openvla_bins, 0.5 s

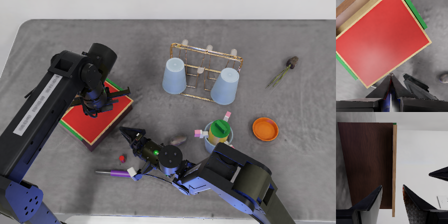R -131 58 823, -80 -52 29, -4 -45 -89, 29. L -182 -8 760, -5 29 95, 97 -22 12, 0. Camera 864, -3 -44 -90

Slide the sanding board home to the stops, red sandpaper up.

167 145 96 127 129 128 80 132 131 130 125 151 168 0
